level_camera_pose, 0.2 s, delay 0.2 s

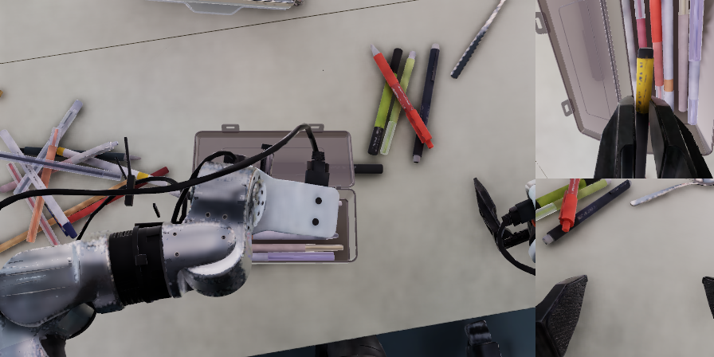R 282 809 177, -26 44 86, 92 -15 36, 82. L -8 761 132, 16 98 14, -13 16 -98, 10. Camera 844, 0 98 21, 100 0 0
R570702294474544586592485536082 L498690283516598514487516402010

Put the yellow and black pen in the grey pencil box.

L510702280518596523500523403000
